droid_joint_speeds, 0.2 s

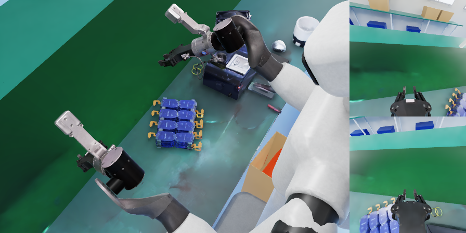R joints 14 8 -1 -103 18 67 -2, 560 -200 132, 75 17 -64, 11 -99 -12, 28. L joints -14 10 2 -104 -29 68 11, 549 202 125, 74 -17 -65, -9 -98 15, 28. Camera 55 505 1040, 32 -48 -82, -84 -55 -1

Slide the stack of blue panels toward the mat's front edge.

[0.15, 0.27, -0.16, 0.10, 2.00, 0.09, -1.60, 1.00, -0.05, 0.09, 0.12, -0.04, -2.26, 0.00, 2.00, 1.00]
